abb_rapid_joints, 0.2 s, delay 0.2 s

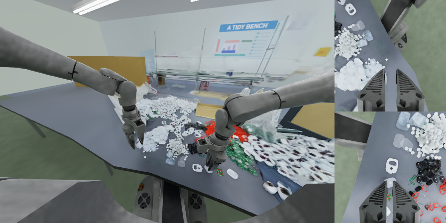R joints 30 -59 -134 -140 52 -63 25, 78 -213 21, 0 0 -100, 100 1 0, 19. L joints -48 52 145 -124 -16 9 -61, 155 201 111, 0 0 -100, -68 73 0, 42. Base. Camera -238 28 561, 87 0 -50, 1 -100 1
T_ROB_R: MoveAbsJ [29.6,-59.0,-133.9,-139.9,52.0,-63.3,25.3], vmax, fine, tool0;
T_ROB_R: g_MoveTo 19.2;
T_ROB_L: MoveAbsJ [-47.6,52.1,144.7,-124.4,-16.4,9.2,-60.5], vmax, fine, tool0;
T_ROB_L: g_MoveTo 41.9;
Set_base [0.0,0.0,0.0];

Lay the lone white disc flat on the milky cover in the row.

T_ROB_R: MoveAbsJ [36.1,-61.0,-135.2,-142.5,51.3,-63.9,31.5], vmax, fine, tool0;
T_ROB_R: g_MoveTo 59.6;
T_ROB_L: g_MoveTo 42.6;
